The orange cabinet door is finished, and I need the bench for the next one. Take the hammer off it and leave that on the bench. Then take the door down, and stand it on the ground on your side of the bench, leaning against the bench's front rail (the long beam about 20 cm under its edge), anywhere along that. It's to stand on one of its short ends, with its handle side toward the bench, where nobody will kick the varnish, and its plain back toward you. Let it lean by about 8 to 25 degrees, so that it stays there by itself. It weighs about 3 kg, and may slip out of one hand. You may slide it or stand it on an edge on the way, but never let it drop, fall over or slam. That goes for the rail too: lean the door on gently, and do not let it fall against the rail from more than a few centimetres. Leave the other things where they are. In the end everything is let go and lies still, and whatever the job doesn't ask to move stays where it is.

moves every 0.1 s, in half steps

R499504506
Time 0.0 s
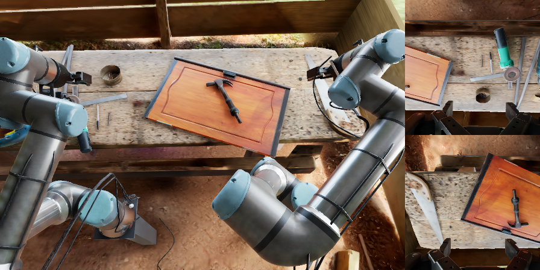C562 R608674394496588547400498496088 L397673386498587549400499497088

R496512522496496502500
R491528549489492505500
R480550582481488506500
R462576617475484508500
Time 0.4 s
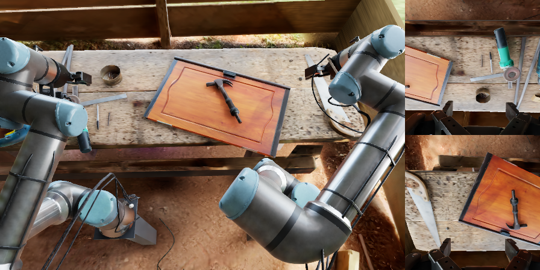C562 R606677399493590543400496493088 L397673386498587549400499497088

R437608649467480507500
R403642673463476504500
R414620640470480501500
R381648647468478497500
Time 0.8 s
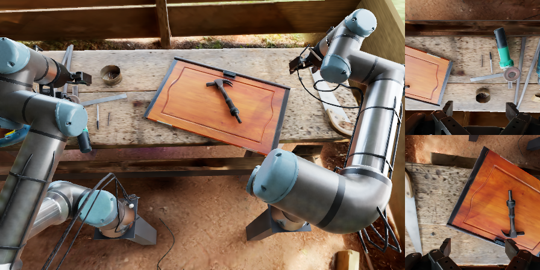C562 R598691417488595530401492485088 L397673386498587549400499497088

R345676647467478493500
R368646616475482493500
R332678616473480491500
R370636580481484492500
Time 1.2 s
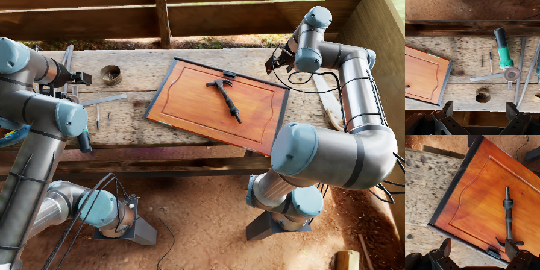C562 R581710432488598517403492478088 L397673386498587549400499497088

R336668578477482488500
R306694567477480486500
R338660550481484486500
R322676537481482484500
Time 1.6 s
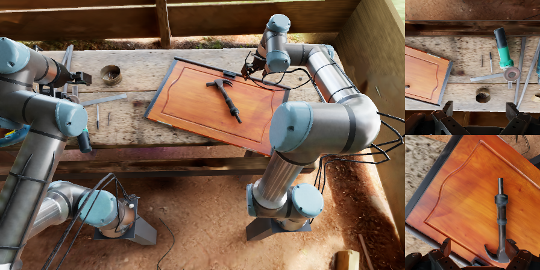C562 R561730441492599507404495472088 L397673386498587549400499497088

R325674521483482484500
R334666510487484485500
R365636503489486487500
R406594499495492491500
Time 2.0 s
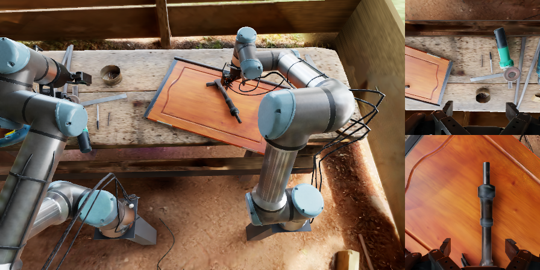C562 R542749443498600501406499465088 L397673386498587549400499497088

R444558498497494494500
R470530499
R486516501
R494508501
